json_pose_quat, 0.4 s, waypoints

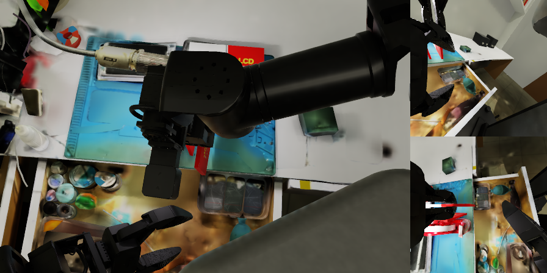R 339 31 112, -3 -19 -98, 31 93 -19, 5. L 176 81 87, 10 -87 -49, -57 35 -74, 92. Camera 157 53 880, 24 -4 -97, -17 -99 0
{"right": {"position": [0.339, 0.031, 0.112], "rotation": [0.000, -0.158, -0.983, 0.096], "gripper": 0.005}, "left": {"position": [0.176, 0.081, 0.087], "rotation": [0.111, 0.285, -0.814, 0.494], "gripper": 0.092}}

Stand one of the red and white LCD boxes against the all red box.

{"right": {"position": [0.348, 0.042, 0.082], "rotation": [-0.004, -0.171, -0.979, 0.109], "gripper": 0.000}, "left": {"position": [0.176, 0.080, 0.087]}}
